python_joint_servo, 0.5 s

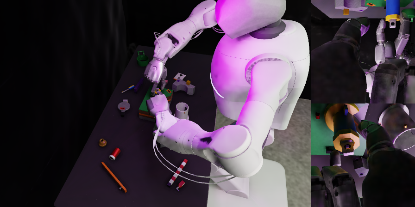R joints 81 -32 1 92 -126 26 18, 425 2 136, 2 -3 -100, -56 -83 1, 47, tips -54 -65 202, -51 -122 201, -28 -77 98, -6 -78 91, 12 -85 82. L joints 87 -73 -23 106 -102 -33 25, 375 129 180, 13 -65 -75, 71 -47 53, 37, tips -49 74 197, -48 121 197, -26 79 99, -6 81 93, 13 87 83. Camera 227 890 994, 16 -67 -72, -97 -22 0
right.servo_j([1.409, -0.564, 0.022, 1.600, -2.192, 0.449, 0.323])
right.gripper.move(0.047)
right.move_thumb(-0.054, -0.065, 0.202)
right.move_index(-0.051, -0.122, 0.201)
right.move_middle(-0.028, -0.077, 0.098)
right.move_ring(-0.006, -0.078, 0.091)
right.move_little(0.012, -0.085, 0.082)
left.servo_j([1.512, -1.274, -0.400, 1.857, -1.787, -0.581, 0.444])
left.gripper.move(0.037)
left.move_thumb(-0.049, 0.074, 0.197)
left.move_index(-0.048, 0.121, 0.197)
left.move_middle(-0.026, 0.079, 0.099)
left.move_ring(-0.006, 0.081, 0.093)
left.move_little(0.013, 0.087, 0.083)

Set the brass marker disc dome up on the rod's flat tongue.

right.servo_j([1.421, -0.575, 0.031, 1.614, -2.181, 0.463, 0.329])
right.gripper.move(0.050)
right.move_thumb(-0.053, -0.066, 0.202)
right.move_index(-0.050, -0.121, 0.201)
left.gripper.move(0.036)
